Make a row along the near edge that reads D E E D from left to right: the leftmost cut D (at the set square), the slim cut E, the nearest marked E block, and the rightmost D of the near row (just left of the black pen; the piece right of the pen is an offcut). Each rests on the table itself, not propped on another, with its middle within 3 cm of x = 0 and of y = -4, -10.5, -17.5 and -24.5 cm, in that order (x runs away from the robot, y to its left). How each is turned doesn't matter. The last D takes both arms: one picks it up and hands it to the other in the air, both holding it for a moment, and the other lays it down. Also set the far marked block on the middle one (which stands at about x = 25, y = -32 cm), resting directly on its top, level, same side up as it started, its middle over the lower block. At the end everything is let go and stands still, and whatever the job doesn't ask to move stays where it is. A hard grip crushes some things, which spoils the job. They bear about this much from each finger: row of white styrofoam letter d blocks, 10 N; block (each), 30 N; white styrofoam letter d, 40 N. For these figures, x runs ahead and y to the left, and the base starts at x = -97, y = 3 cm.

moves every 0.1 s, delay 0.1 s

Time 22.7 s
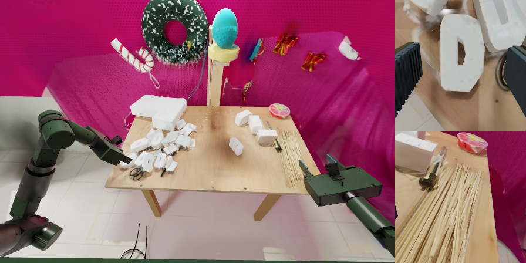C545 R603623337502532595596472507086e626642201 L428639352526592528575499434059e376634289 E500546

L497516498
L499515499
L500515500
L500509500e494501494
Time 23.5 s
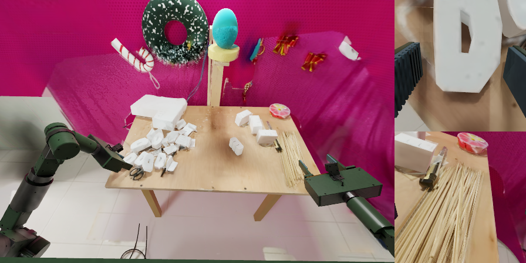C545 R603623337502532595596472507086e626642201 L427647351526592528575500433059e371636282 E500546

L500499500500500500478
L500499500500500500478
L500500500500500500491
hold
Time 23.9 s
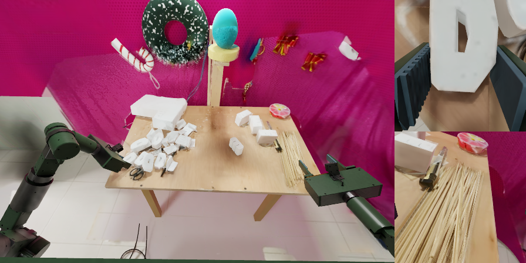C545 R603623337502532595596472507086e626642201 L427647351526592528575500433039e371636282 E500546

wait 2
L500491499
L500483499
L502478499
L504475498
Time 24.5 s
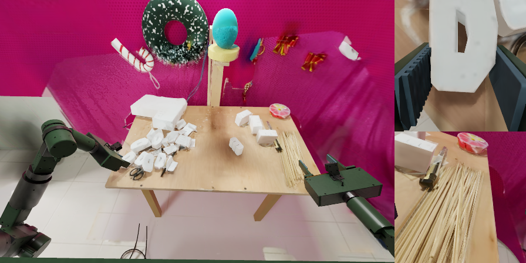C545 R603623337502532595596472507086e626642201 L427643350525593528575500433039e371634285 E500546

L506473497e496484521
L508473497e493481522
L504484500
L501495501
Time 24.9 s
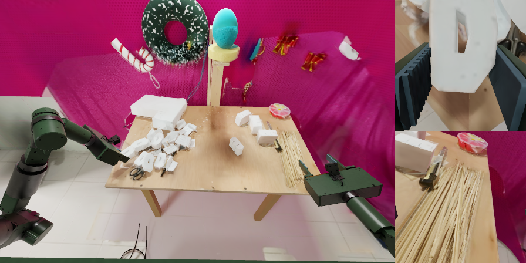C545 R603623337502532595596472507086e626642201 L430633349526592528575499433039e371629292 E500546

hold
hold
L511497498500497500500
L522494497500493500500
L539491495501490500500e526494523
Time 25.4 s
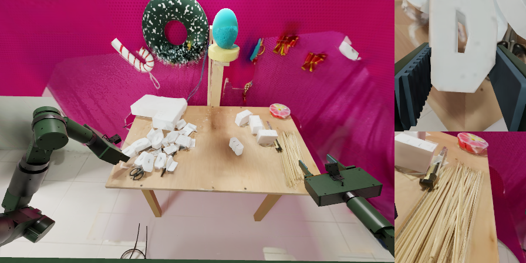C545 R603623337502532595596472508086e626642201 L432632348524593529577500436039e374628295 E500546

L550490493501487500500e534490529
L557492493501486500500
L560496493501485500500
L562498491500484500500e559494519
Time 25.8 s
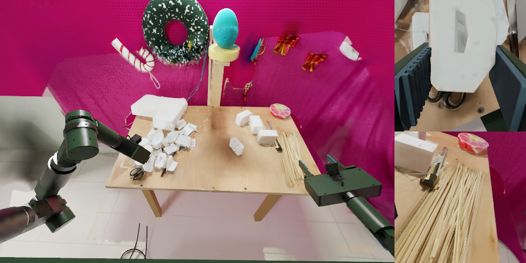C545 R603623337502532595596472507086e626642201 L453629345518593534589500454038e391626304 E500546

L562499491500484500500e559491515
L561498492501485500500
L562499491501485500500
L561501491500485500500
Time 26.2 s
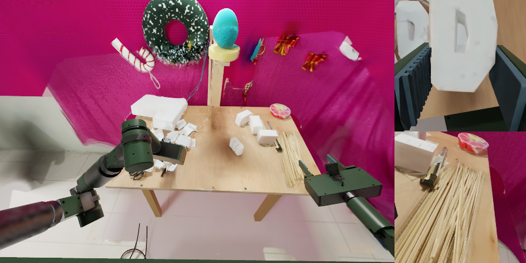C545 R603623337502532595596472507086e626642201 L479630341509593537597500477038e417624308 E500546

L559503491500486500500
L545512493500489500500
L533519495500492500500
L517527497500495500500
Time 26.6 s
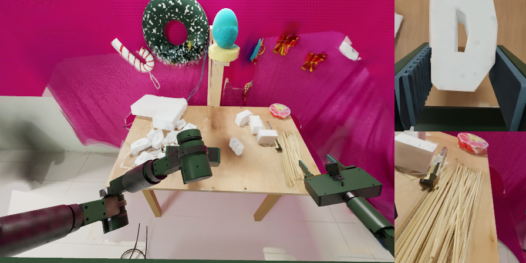C545 R603623337502532595596472507086e626642201 L500633338502593538600500496038e438622305 E500546

L508530498
L502526500
L501520500
L500514500e502513484
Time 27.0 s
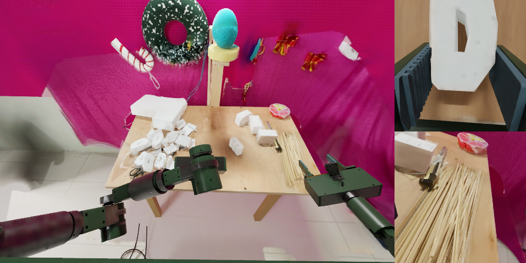C545 R603623337502532595596472507086e626642201 L504644338501593538600499499038e438626300 E500546

L500511500e505513482
L501506499
hold
hold
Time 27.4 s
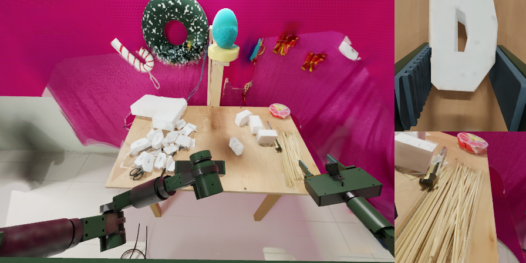C545 R603623337502532595596472507086e626642201 L503648338500592538600500500038e438630296 E500546

hold
R490499505497499500461 L500500500500500500518
R481499511493498501461 L500500500500501500518
R468497519490496501476 L500490500500500500507
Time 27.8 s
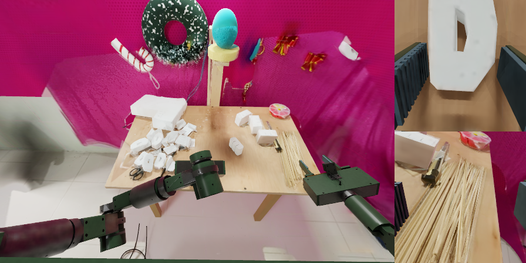C545 R601624338502537593596472509062e624644208 L503648338500592538600500499053e438630296 E500546

R458497524487495501495 L499479500e514496498
R452495529486494502500 L498472501498509501500e511491504
R449494531485494502500 L497470502497517503500
R448493531484494502500 L492475504496521504500
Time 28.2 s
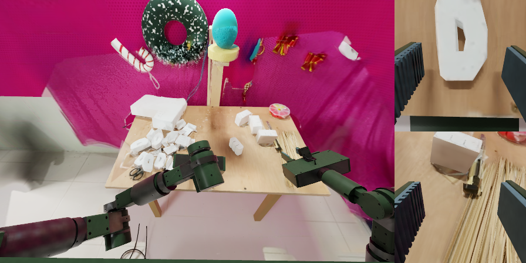C545 R583624348494555583595478522049e611651244 L503640337502593536599502490056e441627297 E500546

R448493530484494502500 L488480504496523504500
R448494529484494502500 L481485507496522504500
R447495529484494502500 L475487509495522504500
R451498527485495502500 L471491510495522504500e462483527
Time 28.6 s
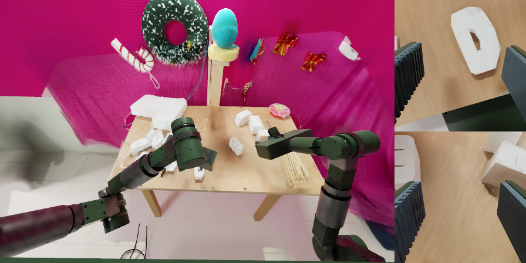C545 R562624361485574566593488534048e593643278 L497632339507596528590506457056e435622306 E500546

R456502524486495502500 L469493511496523504500e456481528
R465508519488495501500 L468494512496523505500
R472512515490496501500 L470494511496522505500
R485508508494498501500 L471494510496522504500
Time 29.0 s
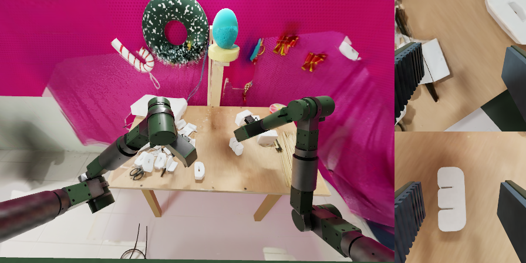C545 R546626370479585549591498542048e581634293 L485629343509598519569508428056e420615316 E500546

R496501502 L470495510495522504500e457474520
L469495510495522505500e454469520
L467495512496523505500
L470500511496523504500
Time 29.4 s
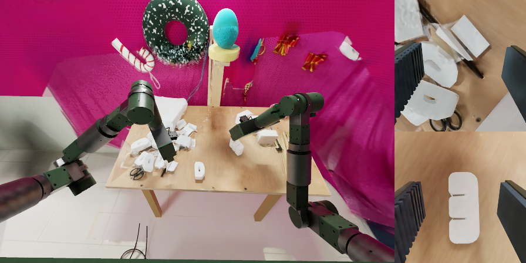C545 R543628371479587545590500543048e579632294 L472627348507599509540506408056e404606323 E500546

L472503510496522504500
L475508508495521505500e472480506
L477511507495521505500e475482505
L486506505498512503500
